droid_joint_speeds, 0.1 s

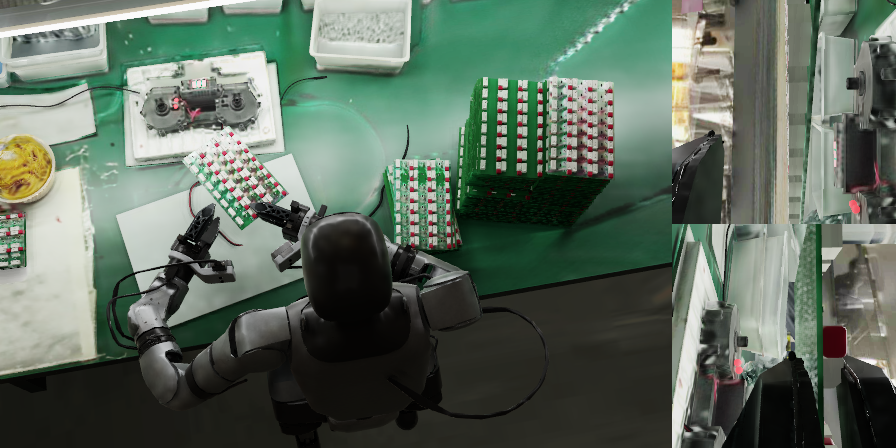R joints -30 -11 50 4 -68 -4 -2, 273 127 118, 52 85 -3, 1 2 100, 8. L joints 6 51 11 12 57 -50 26, 274 205 112, 80 -60 -2, -3 -1 -100, 57. Camera -271 75 1504, 33 -6 -94, -17 -99 0

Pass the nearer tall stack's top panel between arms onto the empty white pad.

[0.00, 0.00, 0.00, 0.00, 0.00, 0.00, 0.00, 1.00, -0.39, -0.15, -0.18, -0.07, -0.09, 0.21, -0.44, 0.38]
